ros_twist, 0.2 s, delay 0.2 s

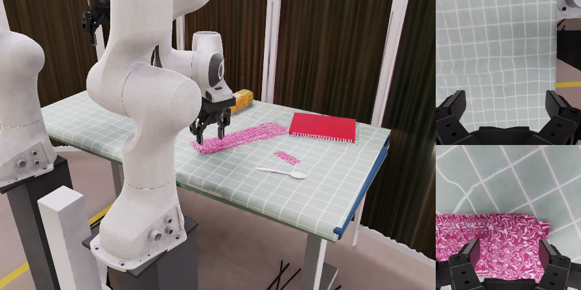R 376 -138 38, 3 -1 -100, -91 42 -3, 63. L 330 250 297, 0 2 -100, -100 2 0, 85. Camera -516 -801 623, 71 51 -48, 58 -81 0

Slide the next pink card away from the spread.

right_twist: {linear: {x: -0.009, y: 0.025, z: 0.002}, angular: {x: 0.01, y: 0.00, z: -0.02}}
right_gripper: {position: 0.063}
left_twist: {linear: {x: 0.000, y: 0.000, z: 0.000}, angular: {x: 0.00, y: 0.00, z: 0.00}}
left_gripper: {position: 0.085}
